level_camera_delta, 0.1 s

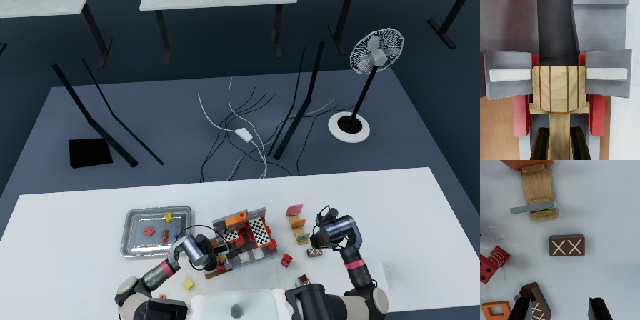R 341 1261 416, -5 100 6, 100 4 8, 48. L -149 1369 382, 25 96 9, 34 0 -94, 16. Camera 1426, -1 82 57, 100 2 0

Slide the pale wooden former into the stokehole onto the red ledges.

L502500501500500500484
